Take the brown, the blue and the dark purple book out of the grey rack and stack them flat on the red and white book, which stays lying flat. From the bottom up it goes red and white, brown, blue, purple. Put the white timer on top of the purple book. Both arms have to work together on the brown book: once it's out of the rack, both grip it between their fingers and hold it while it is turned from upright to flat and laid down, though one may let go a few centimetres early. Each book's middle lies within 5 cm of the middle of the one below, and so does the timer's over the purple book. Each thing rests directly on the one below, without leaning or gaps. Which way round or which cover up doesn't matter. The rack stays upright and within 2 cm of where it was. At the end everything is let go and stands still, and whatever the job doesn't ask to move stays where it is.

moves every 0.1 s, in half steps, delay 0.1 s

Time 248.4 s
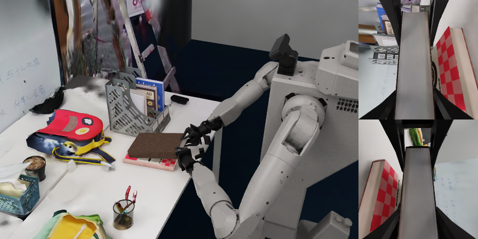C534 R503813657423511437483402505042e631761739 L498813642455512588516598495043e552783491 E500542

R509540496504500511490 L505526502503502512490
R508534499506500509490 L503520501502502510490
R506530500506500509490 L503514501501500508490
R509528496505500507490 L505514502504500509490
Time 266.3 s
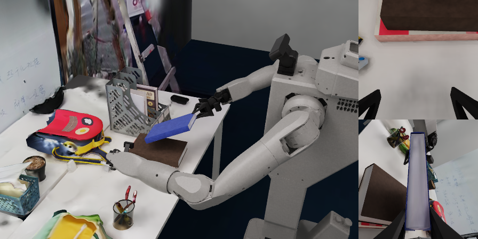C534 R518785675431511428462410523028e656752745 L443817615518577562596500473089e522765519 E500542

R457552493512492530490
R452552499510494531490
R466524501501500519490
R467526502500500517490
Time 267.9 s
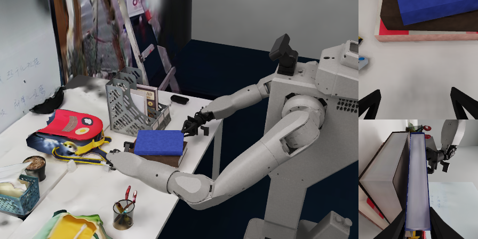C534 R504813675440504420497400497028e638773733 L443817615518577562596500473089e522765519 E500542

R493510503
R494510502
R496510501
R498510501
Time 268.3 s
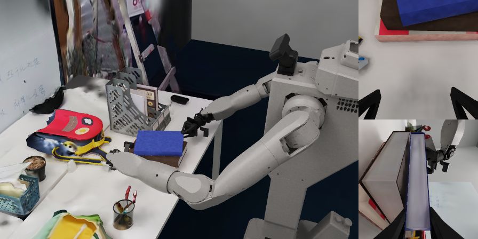C534 R504814675440503420498400498028e636772733 L443817615518577562596500473089e522765519 E500542

R497510499
R499508498
R500508500
R500506500
hold
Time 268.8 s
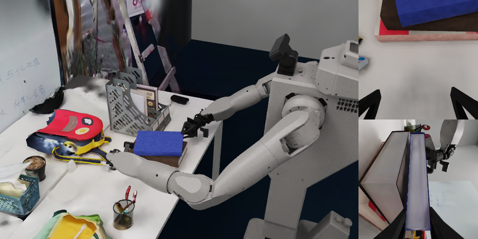C534 R503814675439502421498400499028e636773733 L443817615518577562596500473089e522765519 E500542

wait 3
R500500500500500500540
R501500502502500499540
R501500502500500500539
R503502501502500499518
hold
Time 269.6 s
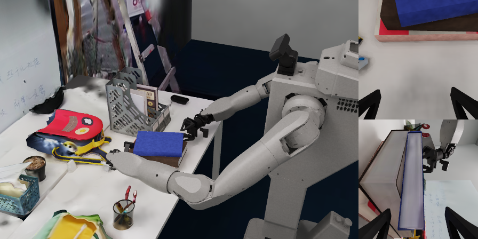C534 R503814675438502421498400499070e636773733 L443817615518577562596500473089e522765519 E500542

hold
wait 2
R518502523
R536502548
R548502567
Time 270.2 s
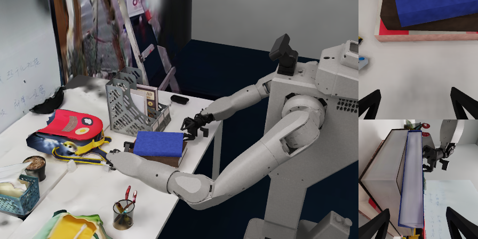C534 R504814677438502421498400499071e638772734 L443817615518577562596500473089e522765519 E500542

R539504549
R531498546494506496500
R529484551486510492500
R531484550484512493500
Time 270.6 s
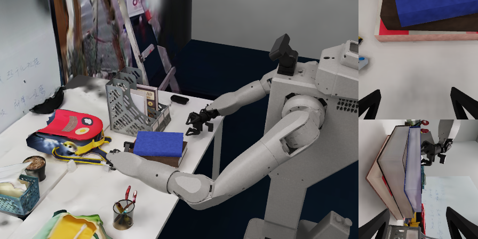C534 R511813688436501423497400501071e644767737 L443817615518577562596500473089e522765519 E500542

R521482552483516490495
R508476546476522484495e531468518
R500470532474524482494e526470516
R497468529474522484500
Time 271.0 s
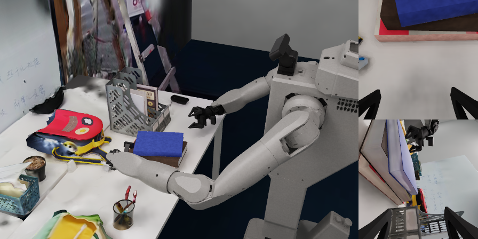C534 R514808698425495434489402519066e651762740 L443817615518577562596500473089e522765519 E500542

R491466527475522486500
R489466528475524486500
R490466523474524484495
R491468521474522484495
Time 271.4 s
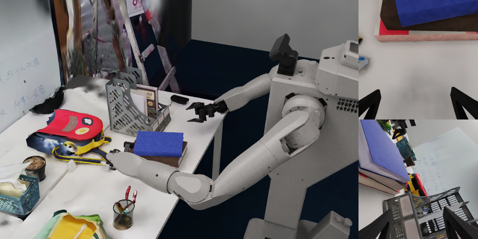C534 R510801705414492449485409540062e655758742 L443817615518577562596500473089e522765519 E500542

R491470521474522484495
R489470521474524484500
R488470520474524484500
R488470520474522484500
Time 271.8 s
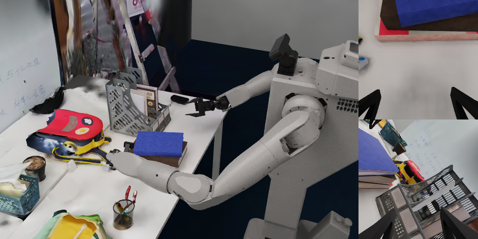C534 R508794710406494467484421559056e658755744 L443817615518577562596500473089e522765519 E500542

R488468520474522484500
R488468520474524484500
R488466518473524485500
R488466518473522485500
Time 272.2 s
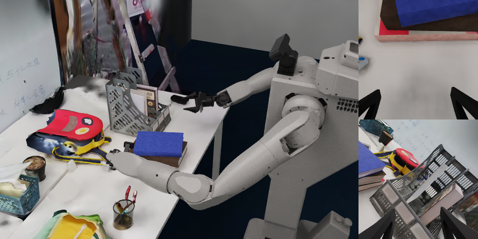C534 R505789715401502485487437576056e659752745 L443817615518577562596500473089e522765519 E500542

R486466518474522484500
R485462521475524486500
R485460521473524487500
R484464519473522487500
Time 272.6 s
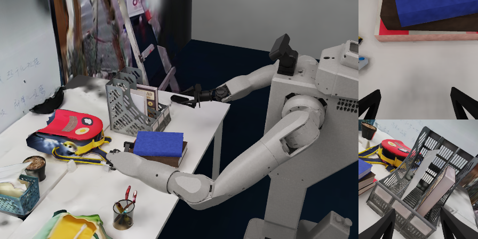C534 R502783719401513501496455589056e658751745 L443817615518577562596500473089e522765519 E500542

R482464520475522486500e484510498
R482464520475524486500e481514495
R482470514473524485500
R482482509472522483500
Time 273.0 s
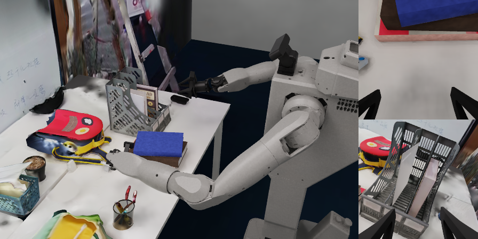C534 R498773727404523517510472595056e655751745 L443817615518577562596500473089e522765519 E500542

R475476514473522485500
R471470518473522487500
R459466527474524489500
R452482532475524486500
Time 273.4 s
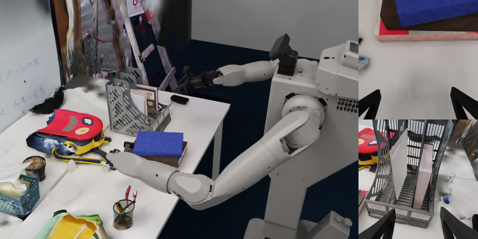C534 R495771729412540525523490597056e648754744 L443817615518577562596500473089e522765519 E500542

R467492513484512493500
R468504502493504498500
R470514512e473524485
R468520511
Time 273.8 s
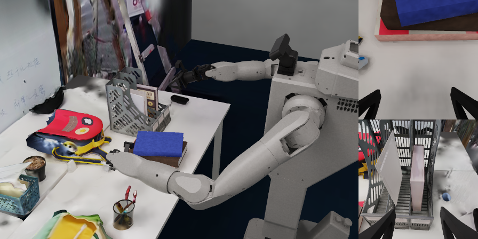C534 R488769734416546530532497595056e638758742 L443817614517577562596500473089e522765519 E500542

R472520500496500500500
R479514502
R483510505497502499500
R485508506
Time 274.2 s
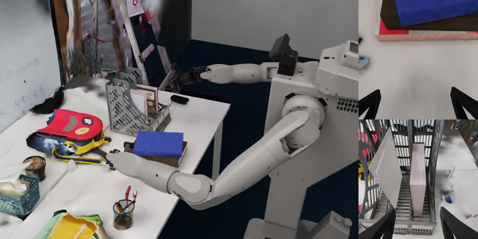C534 R483773735417547529533499594056e634762739 L443817614517577562596500473089e522765519 E500542

R484504504
R486506501
R486508501499500498500
R490506502
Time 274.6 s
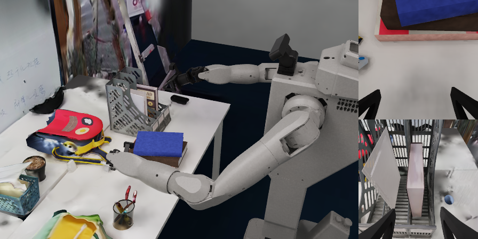C534 R481774737417548530534499594056e632762739 L443817614517577562596500473089e522765519 E500542

R495500498
hold
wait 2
R475518503498500494500
R454536508496500491500
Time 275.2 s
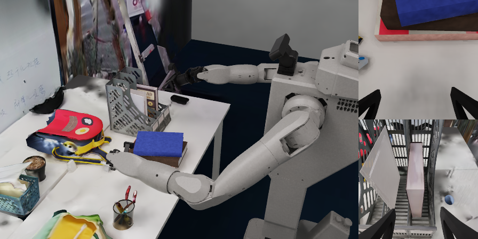C534 R479775737418549530534499594056e630763738 L443817615517577562596500473089e522765519 E500542

R451534506496502491500
R458524503
R464518508
R469516510
